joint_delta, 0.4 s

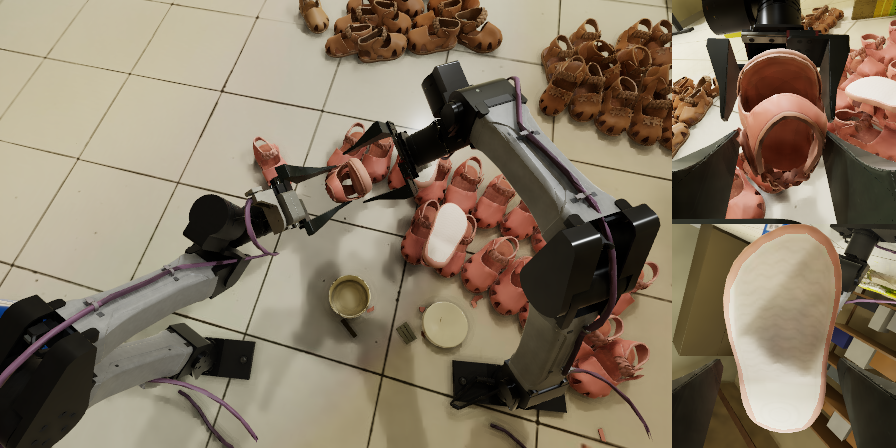R joints 22 122 110 -68 -61 76, 329 5 227, -25 84 -47, -81 -45 -38, 86. L joints -28 79 29 62 35 15, 301 43 235, 43 -89 16, -81 -46 -36, 61. Camera 58 3 722, 34 7 -94, 9 -100 -4

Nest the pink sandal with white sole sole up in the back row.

R507468467519517524431 L500503499502495496459
